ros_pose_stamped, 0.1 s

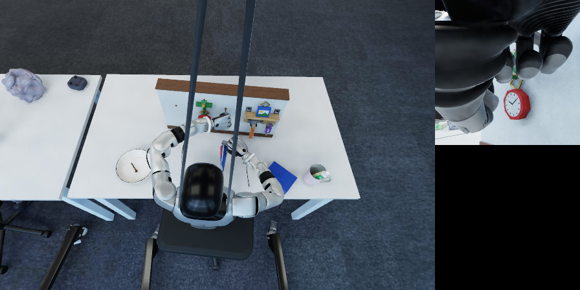R 321 -50 119, 5 87 -50, 44 43 79, 16, tips -41 78 127, -38 108 127, -32 75 77, -47 78 73, -57 81 60. L 419 -34 189, 68 2 -73, 2 -100 -1, 37, tips 12 73 133, 10 123 131, 14 81 76, 29 84 75, 42 84 66. Camera -196 -47 1057, 48 3 -88, 9 -100 2
right_pose: {position: {x: 0.3214, y: -0.0498, z: 0.1186}, orientation: {x: -0.207, y: -0.840, z: -0.492, w: 0.092}}
right_gripper: {position: 0.0163}
right_thumb: {thumb_x: -0.0409, thumb_y: 0.0781, thumb_z: 0.1270}
right_index: {index_x: -0.0384, index_y: 0.1077, index_z: 0.1270}
right_middle: {middle_x: -0.0325, middle_y: 0.0751, middle_z: 0.0773}
right_ring: {ring_x: -0.0472, ring_y: 0.0780, ring_z: 0.0731}
right_little: {little_x: -0.0571, little_y: 0.0808, little_z: 0.0600}
left_pose: {position: {x: 0.4187, y: -0.0339, z: 0.1888}, orientation: {x: -0.930, y: -0.010, z: -0.368, w: 0.007}}
left_gripper: {position: 0.0367}
left_thumb: {thumb_x: 0.0122, thumb_y: 0.0730, thumb_z: 0.1328}
left_index: {index_x: 0.0100, index_y: 0.1228, index_z: 0.1311}
left_middle: {middle_x: 0.0139, middle_y: 0.0815, middle_z: 0.0765}
left_ring: {ring_x: 0.0291, ring_y: 0.0839, ring_z: 0.0748}
left_little: {little_x: 0.0424, little_y: 0.0845, little_z: 0.0662}

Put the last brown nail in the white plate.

right_pose: {position: {x: 0.3213, y: -0.0497, z: 0.1183}, orientation: {x: -0.207, y: -0.840, z: -0.493, w: 0.092}}
right_gripper: {position: 0.0000}
right_thumb: {thumb_x: -0.0408, thumb_y: 0.0777, thumb_z: 0.1273}
right_index: {index_x: -0.0384, index_y: 0.1074, index_z: 0.1269}
right_little: {little_x: -0.0570, little_y: 0.0808, little_z: 0.0599}
left_pose: {position: {x: 0.4198, y: -0.0441, z: 0.2020}, orientation: {x: -0.925, y: -0.002, z: -0.381, w: 0.004}}
left_gripper: {position: 0.0405}
left_thumb: {thumb_x: 0.0123, thumb_y: 0.0734, thumb_z: 0.1327}
left_index: {index_x: 0.0101, index_y: 0.1224, index_z: 0.1310}
